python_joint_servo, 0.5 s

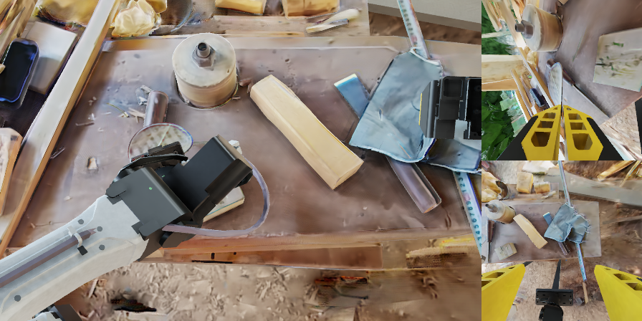R joints -12 76 97 -85 -6 -10, 270 -268 318, 46 2 -89, 1 -100 -1, 94. L joints -46 74 47 -43 -36 27, 257 112 133, 62 23 -75, -68 -32 -66, 1. Camera -32 -10 927, 35 2 -94, 5 -100 0
right.servo_j([-0.202, 1.335, 1.700, -1.477, -0.102, -0.180])
right.gripper.move(0.094)
left.servo_j([-0.796, 1.299, 0.826, -0.759, -0.636, 0.467])
left.gripper.move(0.001)

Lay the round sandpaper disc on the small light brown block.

left.servo_j([-1.182, 1.541, 0.884, -0.890, -0.889, 0.036])
left.gripper.move(0.000)
